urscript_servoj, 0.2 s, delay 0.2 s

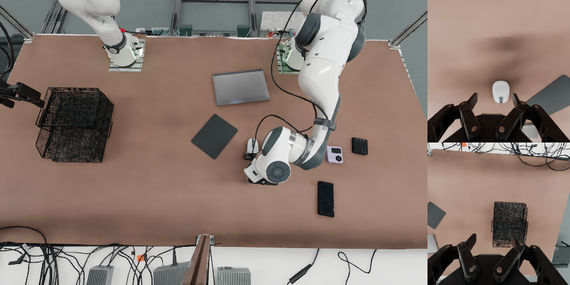R joints -5 0 4 -98 -2 96 -4, 553 -551 415, -4 -3 -100, 3 -100 3, 88. L joints -19 60 -7 -56 0 93 -20, 610 237 62, -38 5 -92, -10 -99 -2, 87. Camera 837 26 931, -32 0 -95, -1 100 0
servoj([-0.0813, -0.0031, 0.0674, -1.7048, -0.0345, 1.6713, -0.0618]) # right
rq_move(0) # right
servoj([-0.3328, 1.0489, -0.1167, -0.9698, -0.0019, 1.6290, -0.3476]) # left
rq_move(1) # left

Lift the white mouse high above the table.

servoj([-0.3363, 1.1008, -0.1208, -0.8660, -0.0218, 1.5730, -0.3715]) # left
